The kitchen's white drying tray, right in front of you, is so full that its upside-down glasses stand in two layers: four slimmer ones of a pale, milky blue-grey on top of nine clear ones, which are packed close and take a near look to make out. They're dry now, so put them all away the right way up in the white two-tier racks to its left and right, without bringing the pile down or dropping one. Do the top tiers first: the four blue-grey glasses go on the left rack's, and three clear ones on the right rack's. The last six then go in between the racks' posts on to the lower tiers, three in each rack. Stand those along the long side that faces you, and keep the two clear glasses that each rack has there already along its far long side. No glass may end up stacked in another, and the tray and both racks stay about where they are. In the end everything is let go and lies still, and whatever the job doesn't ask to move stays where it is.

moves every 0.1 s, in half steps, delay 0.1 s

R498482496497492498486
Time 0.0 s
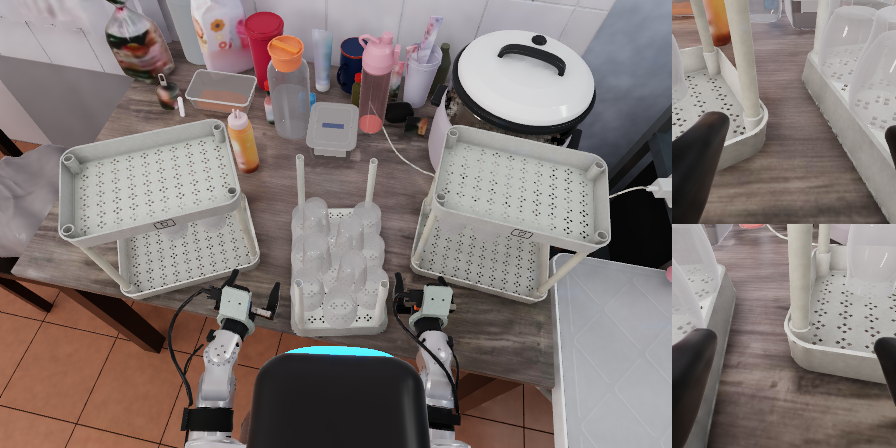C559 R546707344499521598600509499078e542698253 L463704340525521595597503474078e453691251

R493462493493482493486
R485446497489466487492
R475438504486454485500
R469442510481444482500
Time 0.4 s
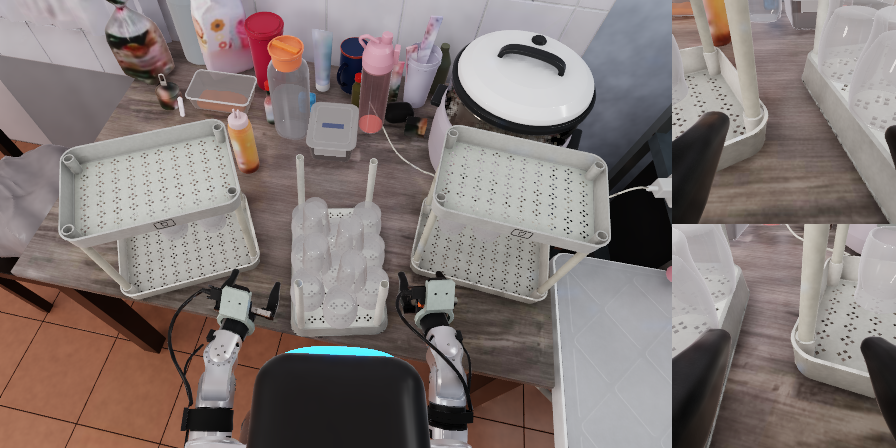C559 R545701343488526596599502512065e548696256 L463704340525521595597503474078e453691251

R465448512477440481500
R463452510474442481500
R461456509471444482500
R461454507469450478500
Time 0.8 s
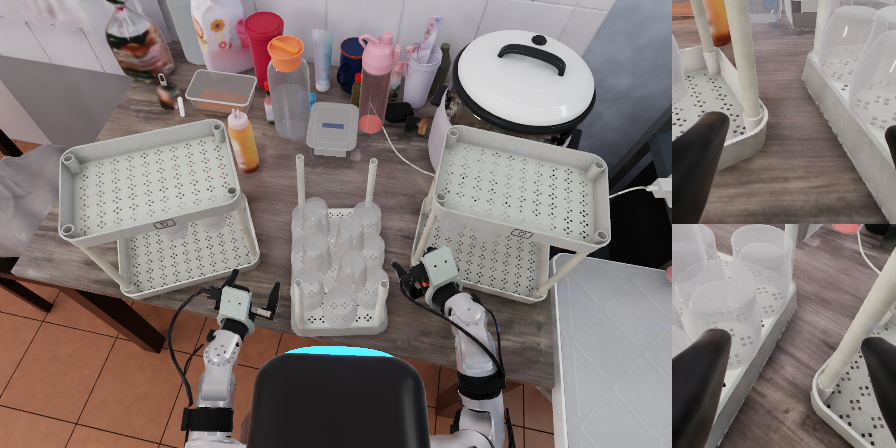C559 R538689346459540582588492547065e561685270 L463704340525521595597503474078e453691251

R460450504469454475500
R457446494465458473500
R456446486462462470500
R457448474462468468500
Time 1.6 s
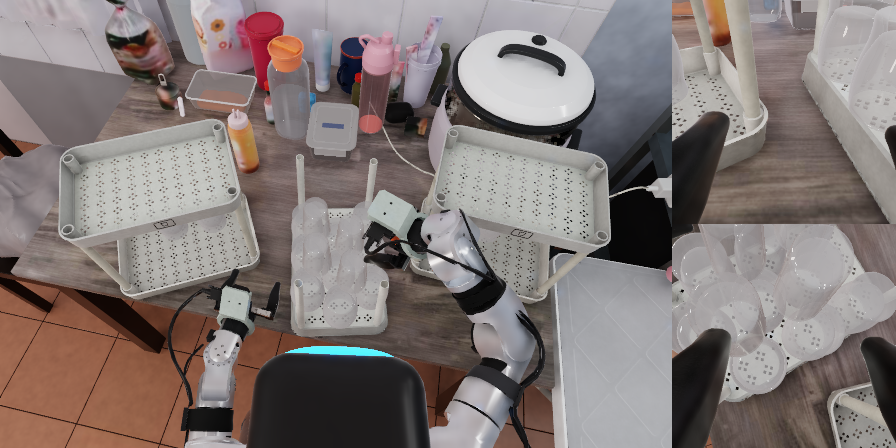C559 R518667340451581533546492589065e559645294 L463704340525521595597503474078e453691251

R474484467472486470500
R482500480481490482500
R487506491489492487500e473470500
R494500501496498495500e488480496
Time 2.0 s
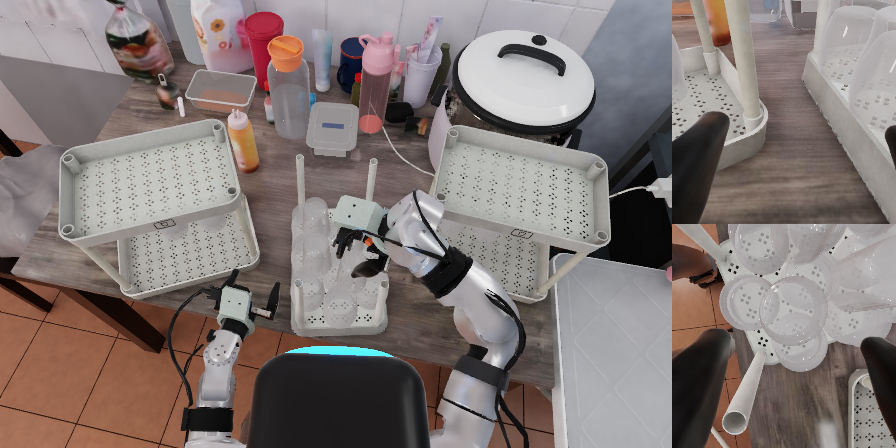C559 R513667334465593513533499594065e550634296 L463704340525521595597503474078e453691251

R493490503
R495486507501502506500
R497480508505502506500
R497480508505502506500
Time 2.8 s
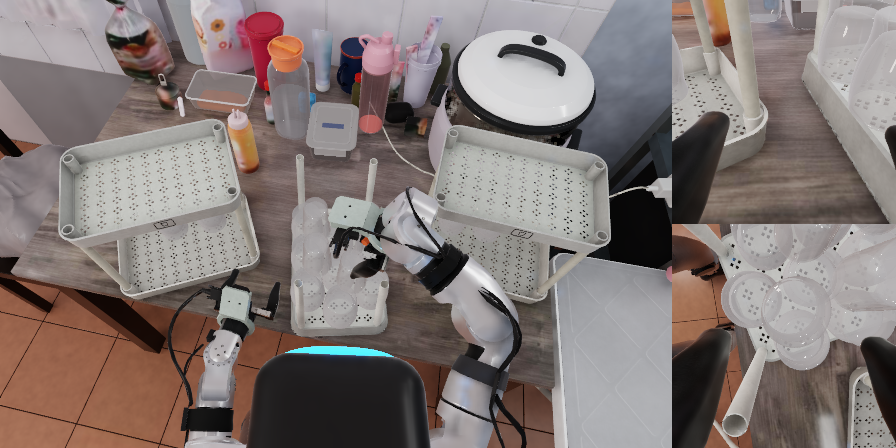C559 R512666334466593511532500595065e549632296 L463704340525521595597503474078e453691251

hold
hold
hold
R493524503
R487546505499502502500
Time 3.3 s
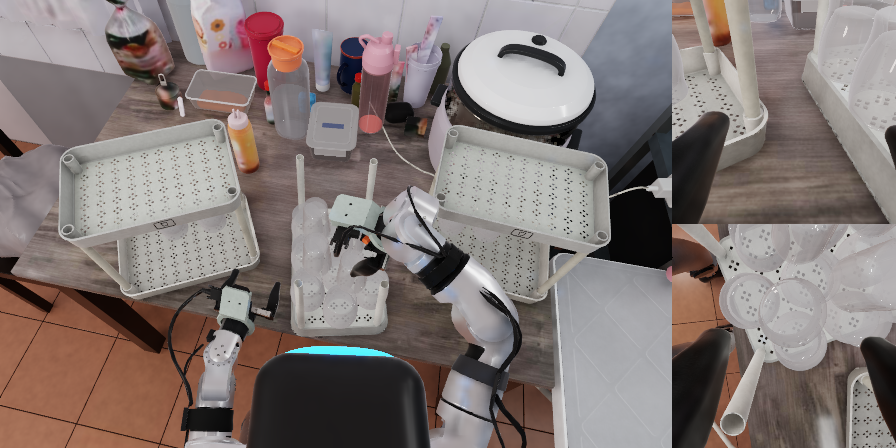C559 R512666334466593512533500595065e549633296 L463704340525521595597503474078e453691251

R482560504
R482560502
R486548502
R487538501
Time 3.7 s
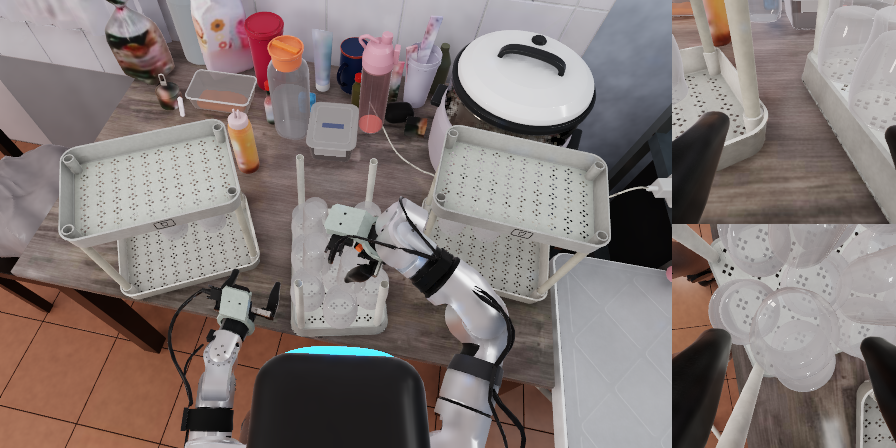C559 R510676335465593512534501594065e548638298 L463704340525521595597503474078e453691251

R490524500
R494518498
R497510498
R497508498
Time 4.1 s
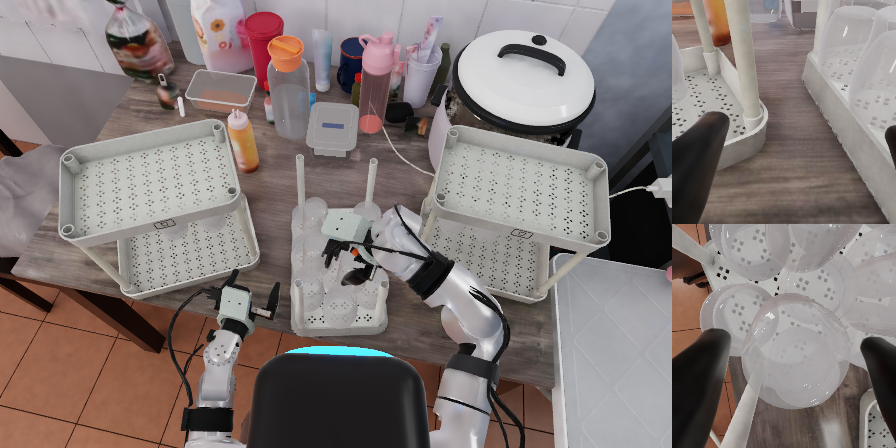C559 R509680336465593512534500594065e548641299 L463704340525521595597503474078e453691251

R495506497498498499471
R498506496498498499471e498494499
R498506496498498499484
R500506497498500499487
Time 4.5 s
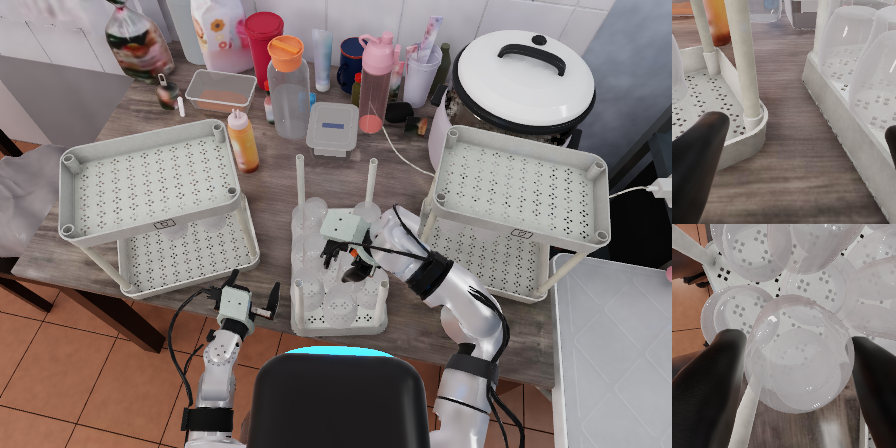C559 R509680335465593512533500594049e548641299 L463704340525521595597503474078e453691251

R500506497498500499487
R500506497498500499487
R500482497499500502490 L501484496501502496500
R500460497497502505490 L501468491504504491500
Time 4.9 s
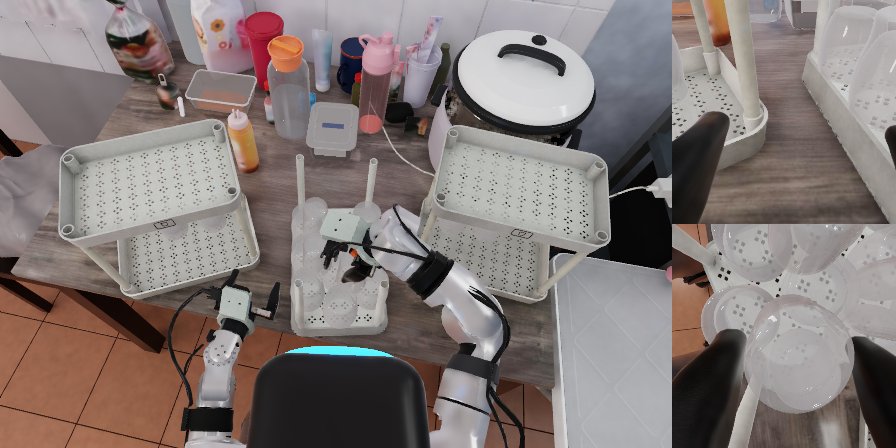C559 R509680335465593512533500594049e548640298 L463704339525521595597503474078e453691251

R501438496493504524490 L505450489508508481500
R502428497491508543490 L507442493513510475500
R499432494487508560490 L510436497517514466500
R493436490485508566490 L513432499519516460500
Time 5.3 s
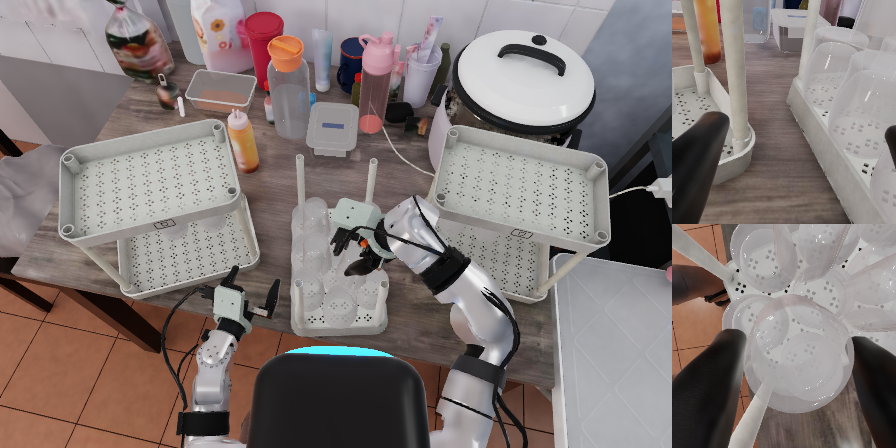C559 R510671335452587509537510592049e551638297 L465696338531513594595493470078e453691250

R490442493484508570490 L515426503520518455500
R486440495486508571490 L517426504521520453500
R480440500488506572490 L518426506520520455500
R478438507490508572490 L518428506517520456500
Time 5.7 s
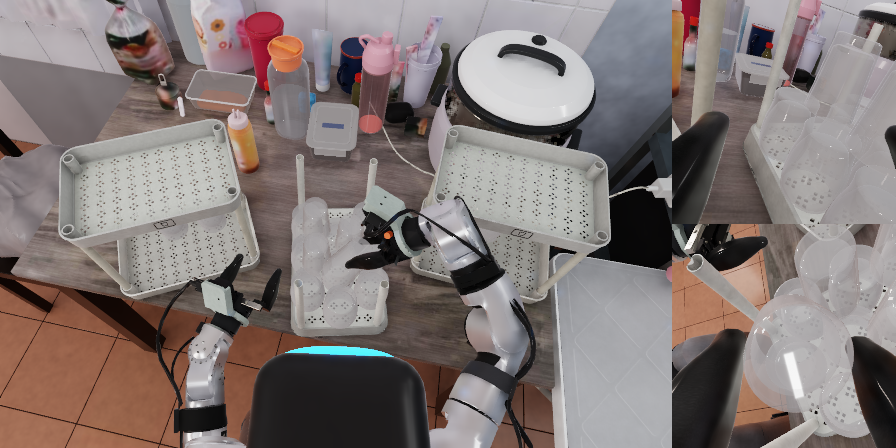C559 R509664334422563505534535587049e557644295 L468684339542492590586473458078e454692253

R474438516490508572490 L518426506513522458500
R468438521490508572490 L518426506509524460500
R466440527489508573490 L518426503505526462500
R470442532489510573490 L516424502504526463500
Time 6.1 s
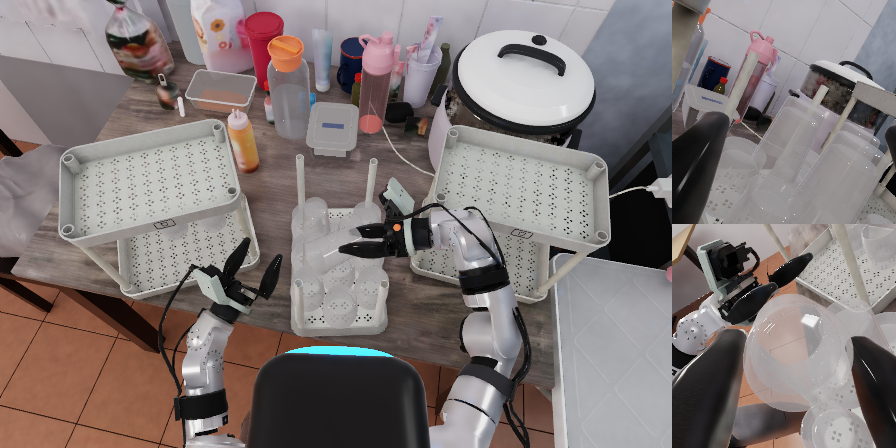C559 R504657337404528507521555581049e557652295 L471671340549474583571457445078e454691258

R476444534488512572490 L514422500504526463500
R482444536489512571490 L514422500503528465500
R487446535489514571490 L513422502502528467500
R490448535486514571490 L514426505500528466500
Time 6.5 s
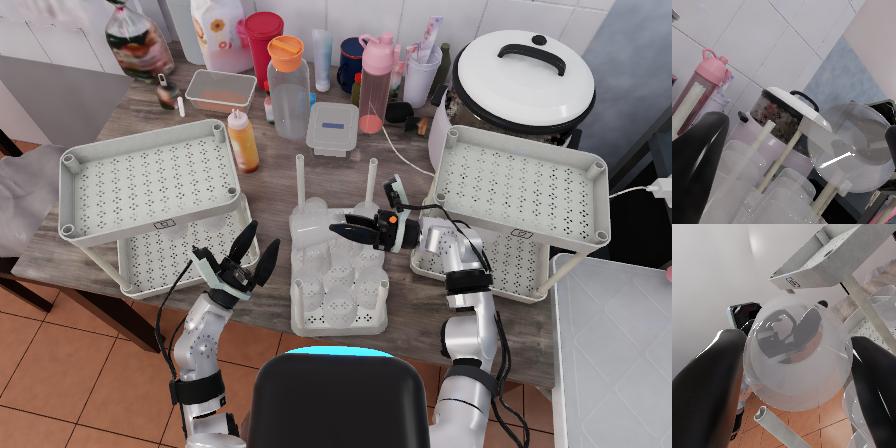C559 R499652343402488513502568573049e552660296 L474657341554460574551445434078e454690266

R492450531487514570490 L515436506499524470500
R493450530487514567490 L517446507500522473500
R492454521492512556490 L520460510500516480500
R491456516495510545490 L522470513500514483500
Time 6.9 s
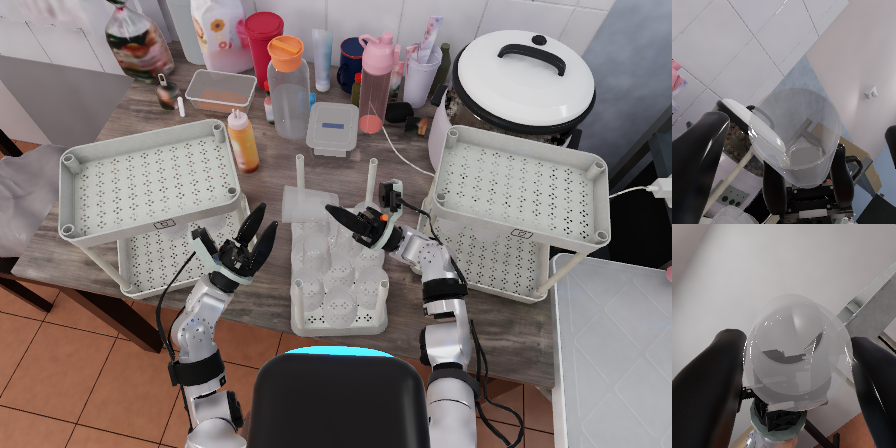C559 R496648349414455525480573566049e546668296 L476646342555450567532439428078e455687273

R495466507500506527490 L517482510501508491500
R502474501502504514490 L511492505501504496500
R502480497504500505490 L507496500
R497480493505498503490 L506494499
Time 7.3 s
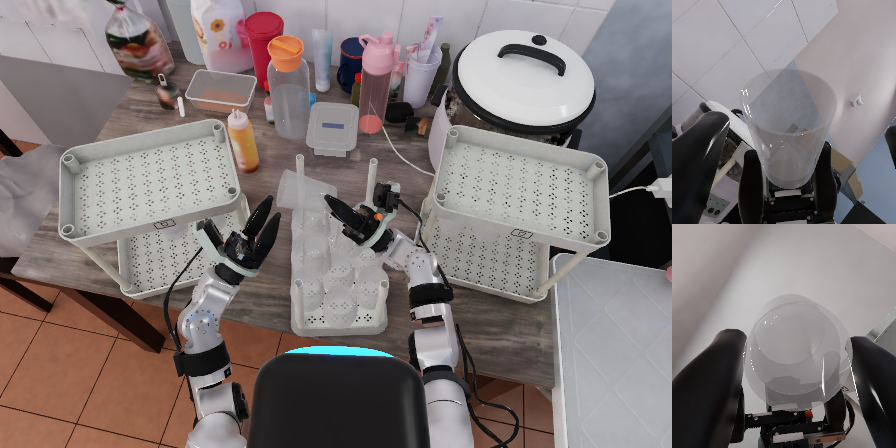C559 R496645351423444531473572564049e542671296 L478644344555448565526437427078e456686276

R497480493505498503490 L506496499
R497480493505498503490 L506494499
R497482493506498502490 L504494498
R496490495 L503496500
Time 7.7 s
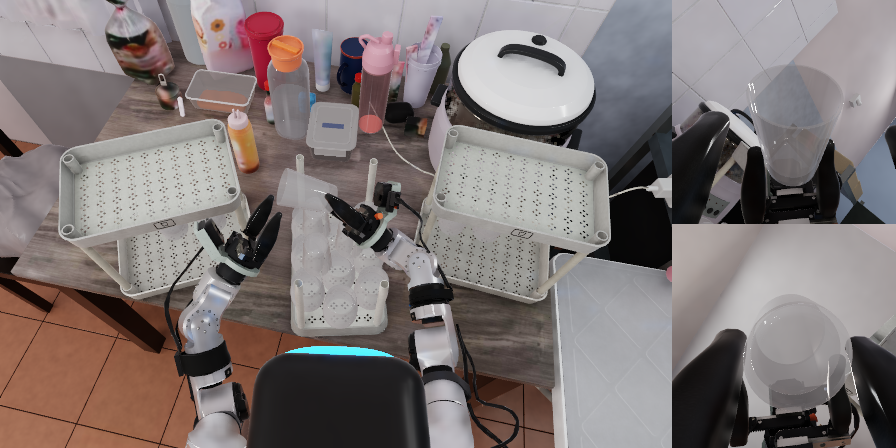C559 R496644351424443530472571565049e542671295 L478643344555447565526437427078e456686276

R498494496
R501496498
hold
hold
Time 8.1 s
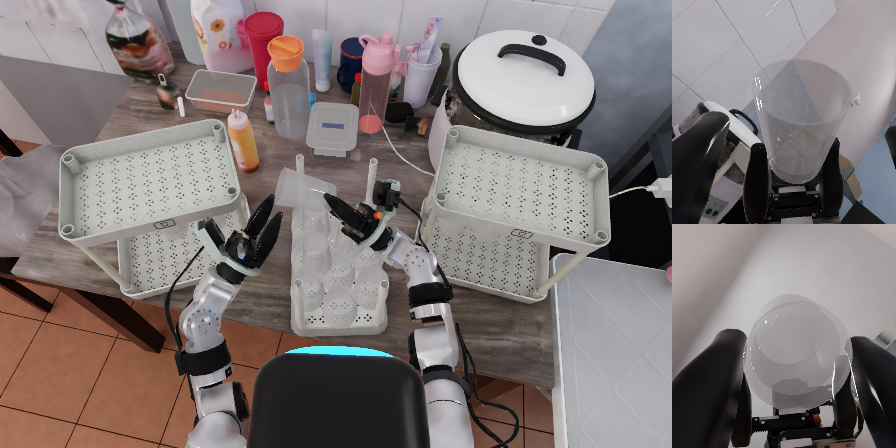C559 R495643350424442529472570566049e542671296 L479643344555447565526437427078e457686276

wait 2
L511492513500500497500
L521486525499500494500
L528486533
L527494534
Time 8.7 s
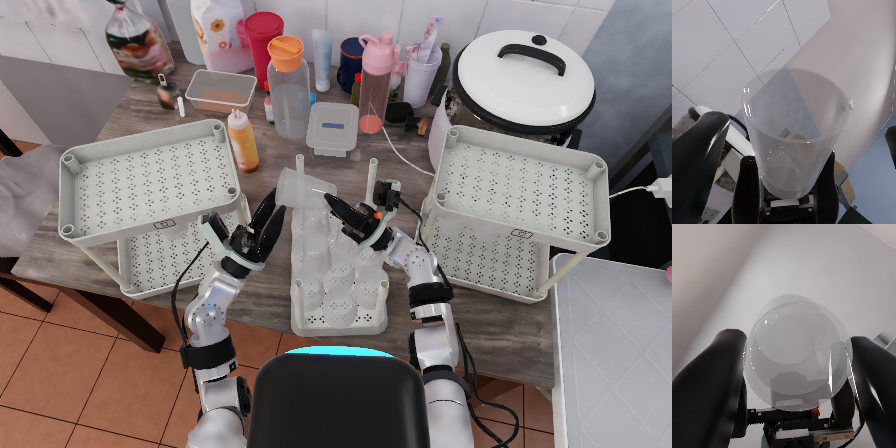C559 R496643350424442529472570566049e542671296 L481640346554445563523437426078e458685278

L521498525
L516500519
L510502510
L507502507
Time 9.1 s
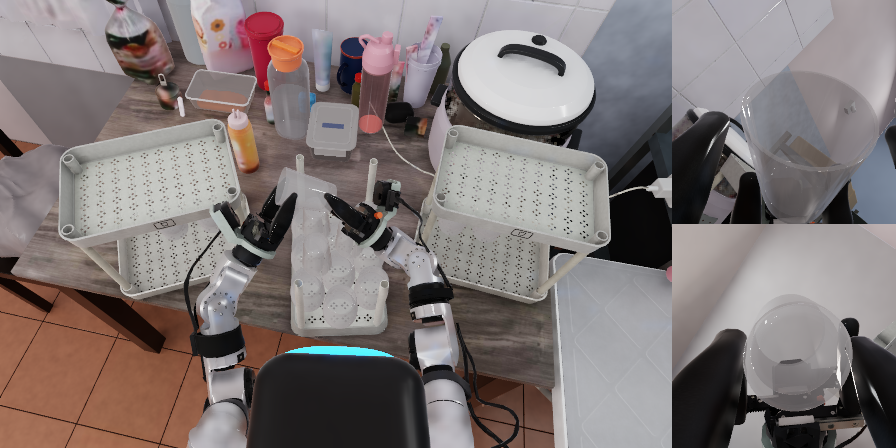C559 R496643350424442529472570566049e542671296 L485639350553445564523436426078e461683281

L504502505499500502463
L502502504499500502463
L502502501500500503477
L502502501500498503483
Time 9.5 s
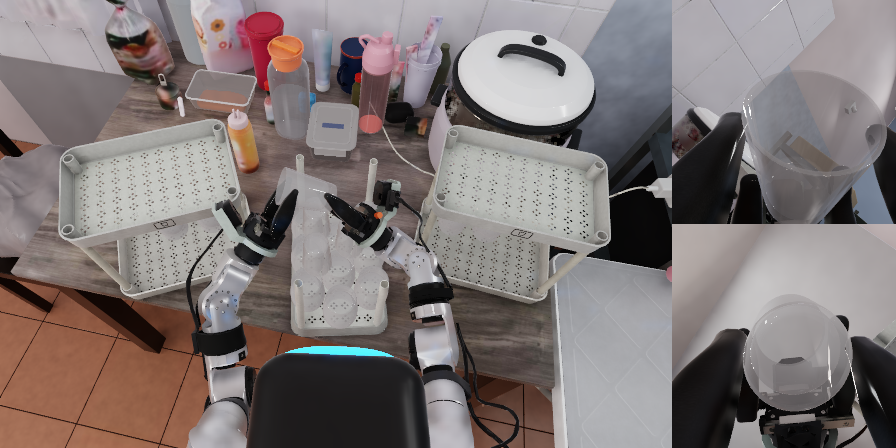C559 R496643350424442529472570566049e542671296 L485639351553445564523436427059e461683282

L502502501500498503483
L500502500500500503483
R498500499500500500515
R498500499500500500515
R500500500500500500511
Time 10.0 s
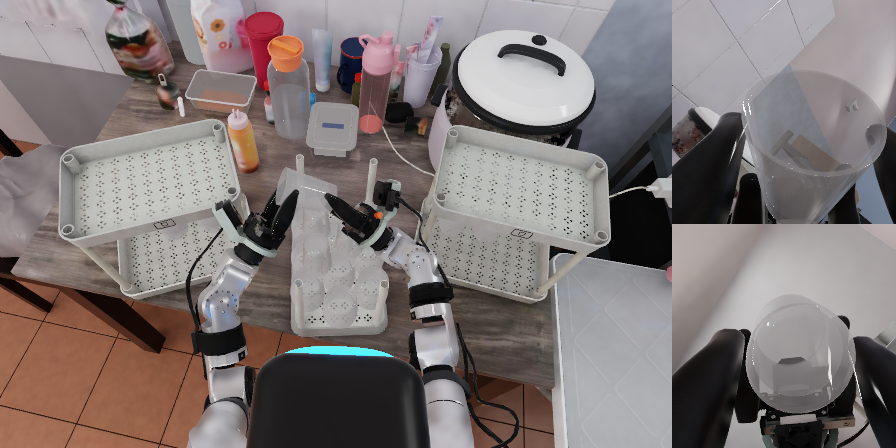C559 R496643350424442529472570566057e542670296 L485639351554446564524437427059e461683282

hold
hold
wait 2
R521518495 L477488498
R541532487 L454478499
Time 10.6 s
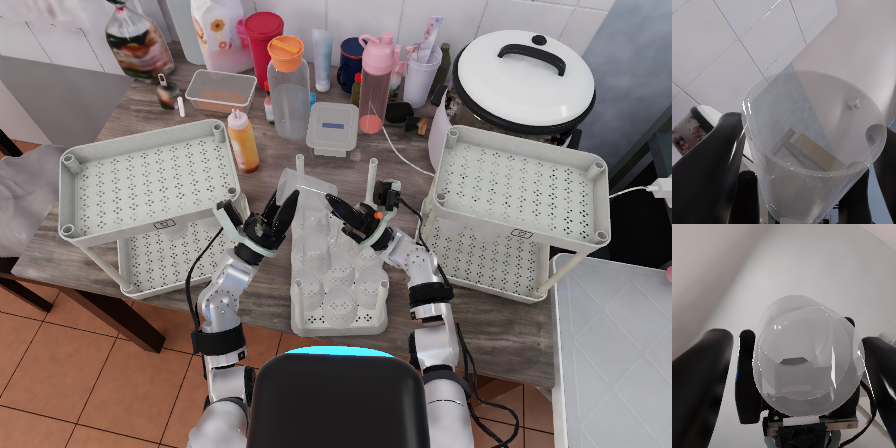C559 R496643350424442529472570566063e543671295 L485640351555446564524437427059e460683282

R548536485500502486500 L440474509497494505490
R539532486503502472500 L440474516493488513490
R518522496504506454500 L438480535490480527490
R502522504502508442500 L434484548488472538490
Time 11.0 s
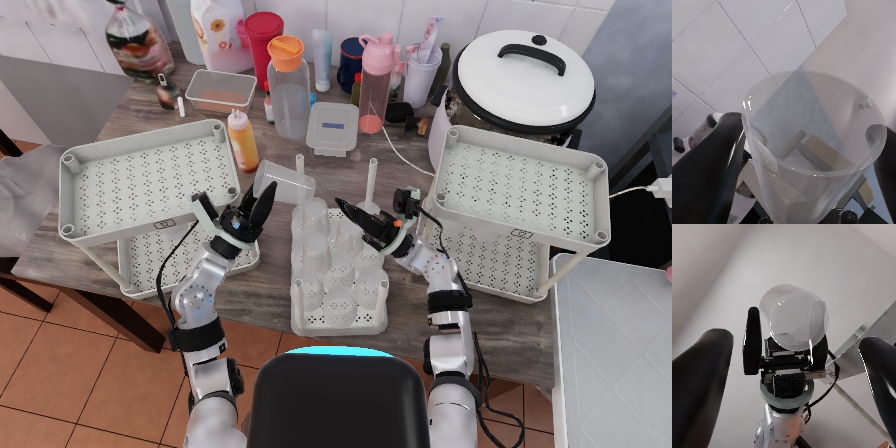C559 R504648349419450530481572567063e549671293 L476636353555452568532437429059e453678284

R491516509502510435500 L430490560486466547490
R490514510503510434500 L427498564484462550490
R490520510504512432500 L427502561481462550490
R495528511504514432500 L423506556480460549490
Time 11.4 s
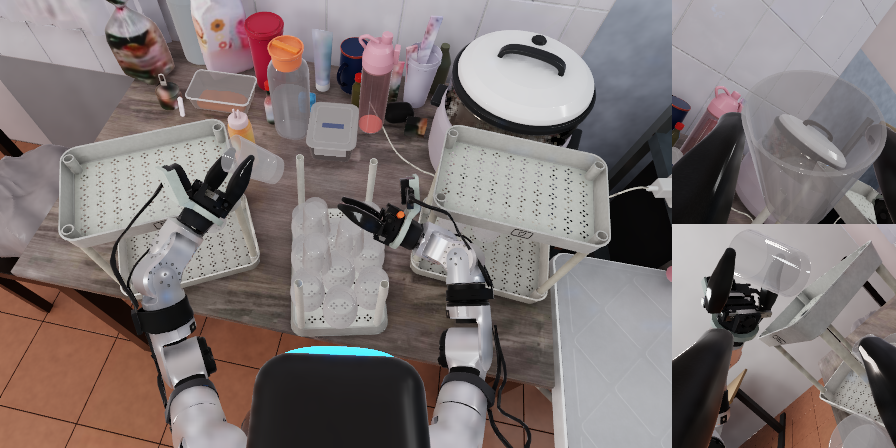C559 R503650350408483535513571569063e554665294 L464633362552472581562447442059e444667289

R501534508506514433500 L417510547477458550490
R507536507506514433500 L413510539475458549490
R517540504509512433500 L411510532472456546490
R523540502512510432500 L409510528470456545490
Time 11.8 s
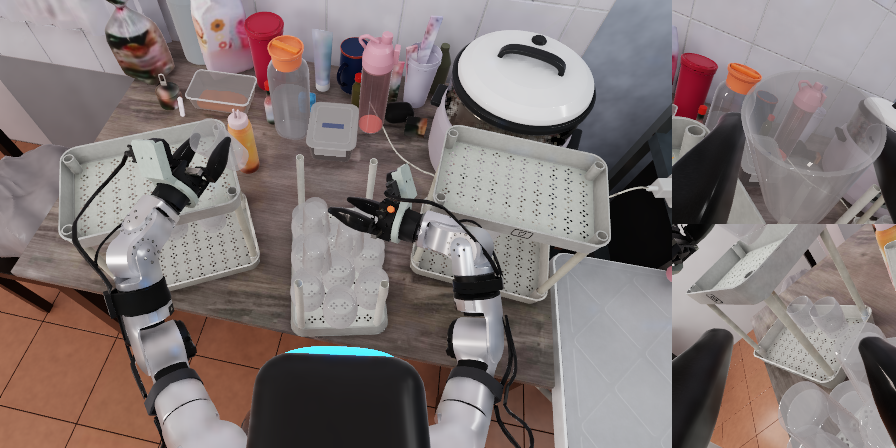C559 R503654352411518542544556570063e556658295 L451633370536498593587464465059e440655291

R533538499514506432500 L408514523470456542490
R537536497516504433500 L406516519468454541490
R538538498515504434500 L416528514470460535490
R536540498513502438500 L424536510475464531490
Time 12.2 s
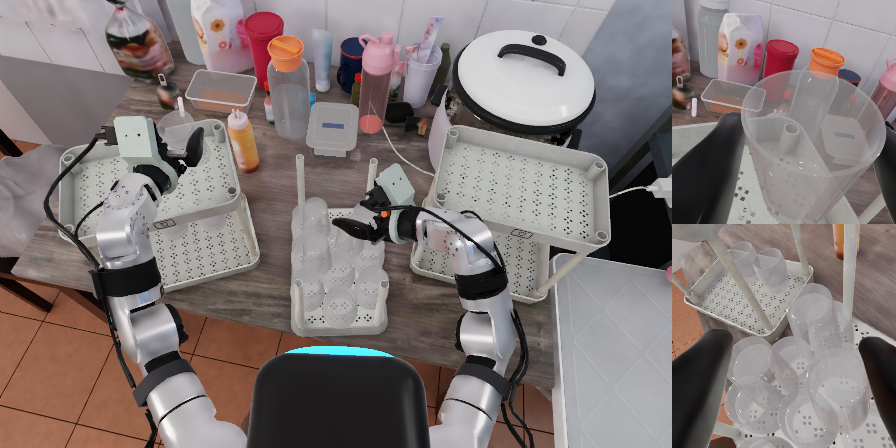C559 R507659351425547547563527573063e557651296 L438634374512521597598485492059e440643293

R528544505512502449500 L443546504483472524490
R520548510508504461500 L462542502490480517490
R511530508505504479500 L483520503497490510490
R509514509503504490500 L492500501501494506490
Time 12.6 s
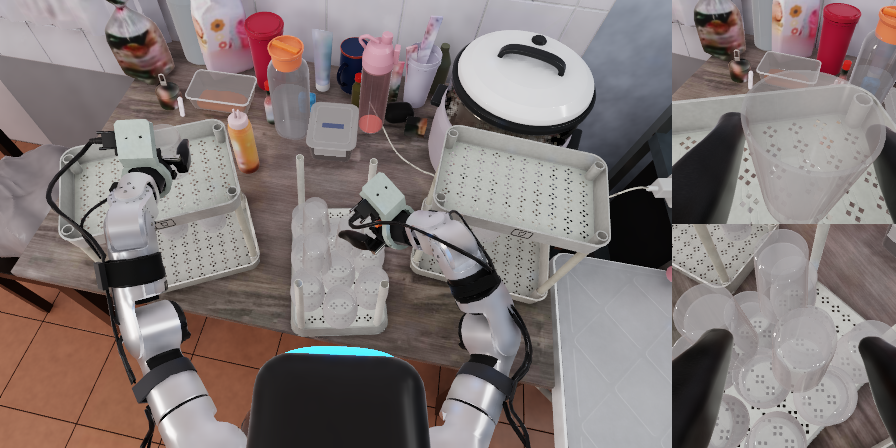C559 R510666350440563550566504575063e557648296 L429643374495533594600498506059e441642293

R510506507 L492488501505496503490
R508504506 L494488501
R508500506 L494490501
R508498506 L494490501
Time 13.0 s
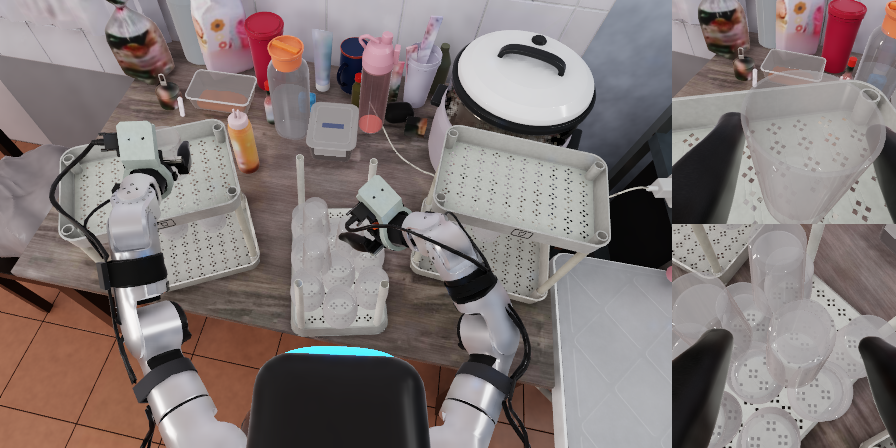C559 R511668351443565550566501575063e557649296 L429644375493533594600499507059e441642293

R507498505 L496490499
R505500503 L497494500
L500496500
hold
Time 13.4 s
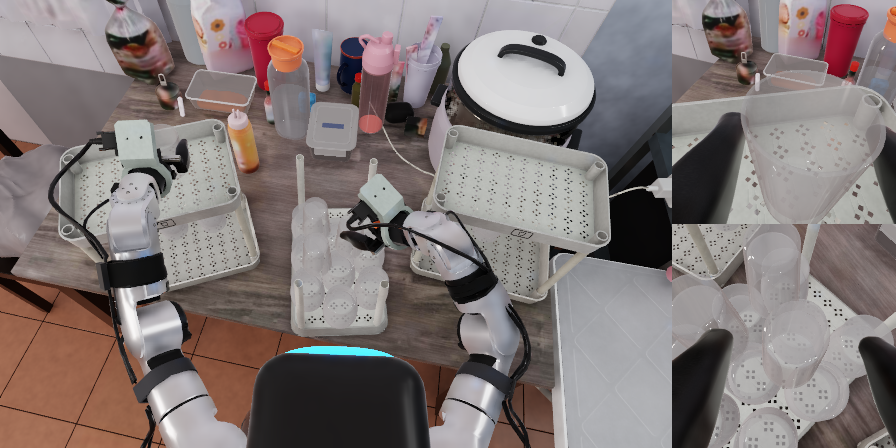C559 R511667351443565551567501574063e557649296 L429643375492532594600500508059e441642293

hold
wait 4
R495520507 L500508500
R490540515 L503516500
R484550518 L503522500
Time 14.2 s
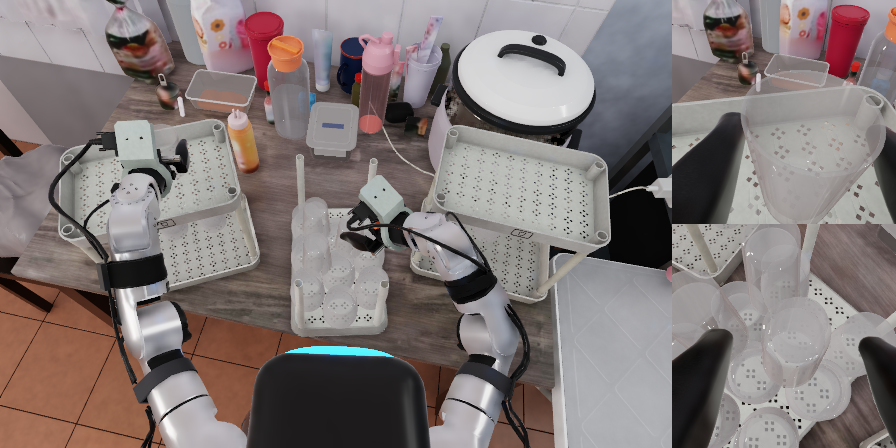C559 R511670352443565550568502574063e556650296 L428643375492532594600500509059e441643293

R483548520 L504522501
R487538515 L504518501
R490528515 L504514501
R493518510 L504508501
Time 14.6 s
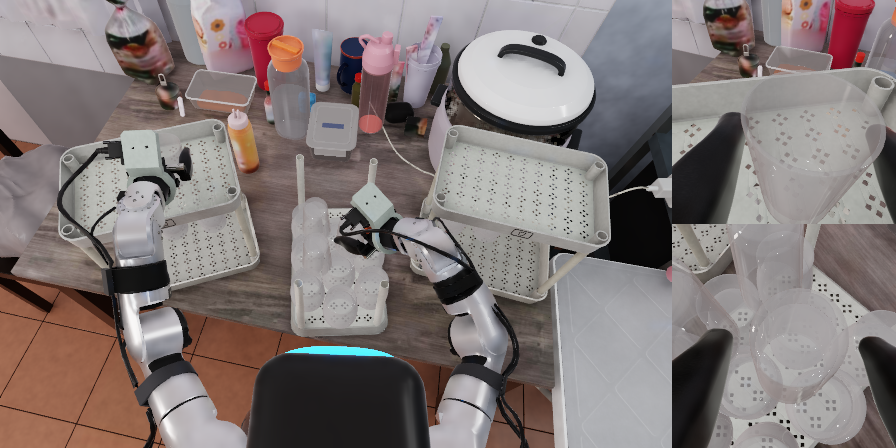C559 R509678354443565550568502574063e555654296 L428648374491533594600501509059e440647293

R494512505 L504504501
R496506502 L502504501
R496502499 L502504501
R496500499503498500472 L502504501500500497514
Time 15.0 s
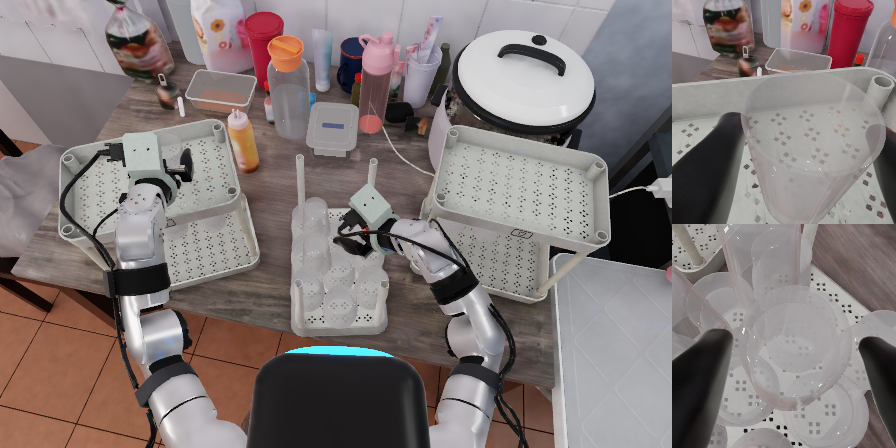C559 R508680355444565551568502573063e554656297 L429649375491531595600501509059e440648293

R496500499503498500472 L503504500500500497510
R496498499503498500484 L501504498500500497506
R496498499503498500485 L501504498
R497498500500498500485 L500504500
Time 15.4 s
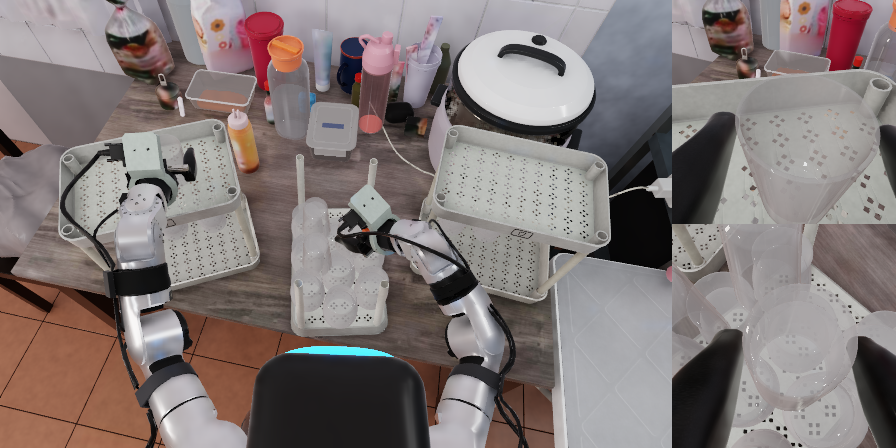C559 R508680355443565551568501574051e554656297 L429648375492530595600500509068e440648293

R498498499500500500485 L500504500
R502480501 L500488483
R500462500500500503490 L504468466
R503442500504498518490 L505454455
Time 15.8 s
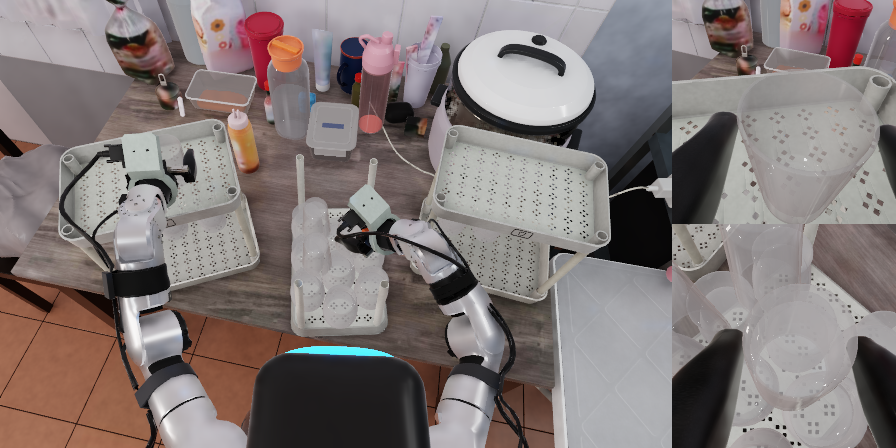C559 R508679355444565551568500574051e554655296 L429648373492531595600499509068e439648292

R508434499507498532490 L505450452
R510432497511498547490 L509458457503506495500
R505436493514494556490 L515466462505512489500
R503438492516494560490 L529474469513524478500
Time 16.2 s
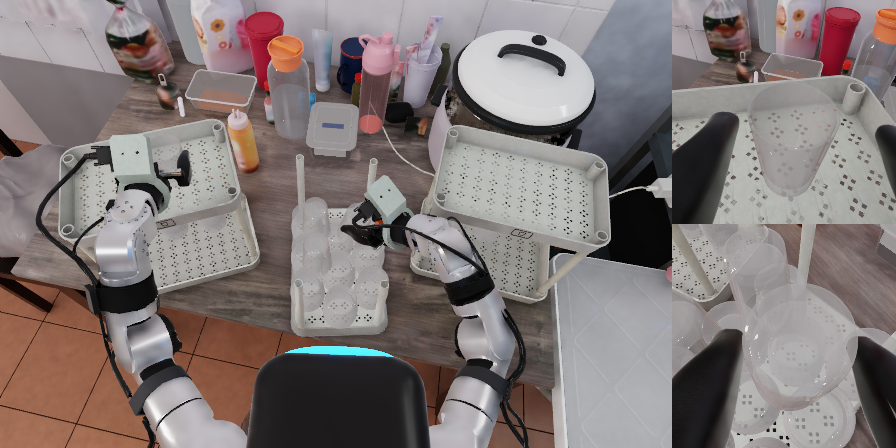C559 R511671356434553554568510573051e558656294 L431640366494530595600498507068e436648290

R503432492520496561490 L545480475518532471500
R498430489520496561490 L560484481526540464506
R497426488520498561490 L573482483531546460506
R488422486517500562490 L577484481533546457500
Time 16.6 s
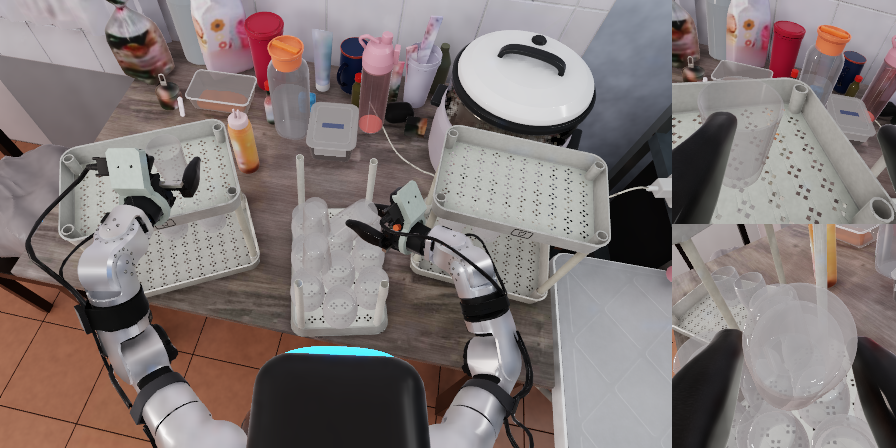C559 R512664354421524556561526575051e562664290 L439638362518520596597480486072e435653287

R480420483515502562490 L577484479534546456500
R474418481509504563490 L577488471532542452500
R473416479505506562490 L573490466529540449500
R475420480499504560490 L569492458522538445500
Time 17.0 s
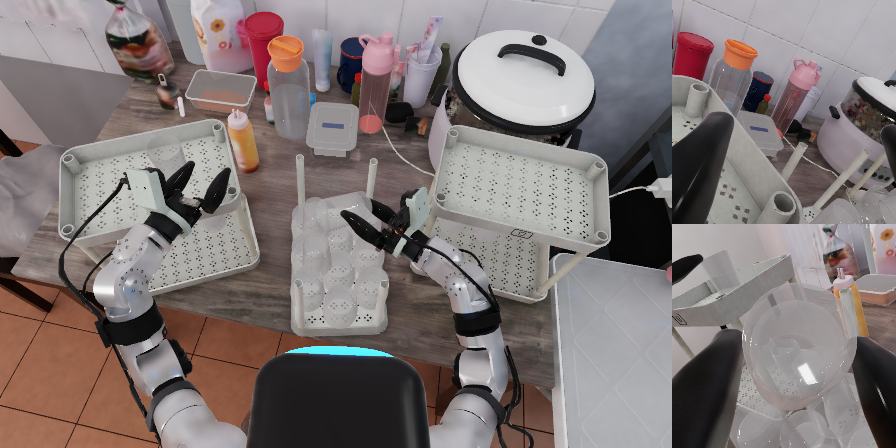C559 R508654352420492560552542575051e559673287 L453639358546495589580459456073e438665285

R477426481494504560490 L564494455518536444500
R482436484488502558490 L558498450512536442500
R484442484484498557490 L552498448506538443500
R488450486482496556490 L548498450503538444500
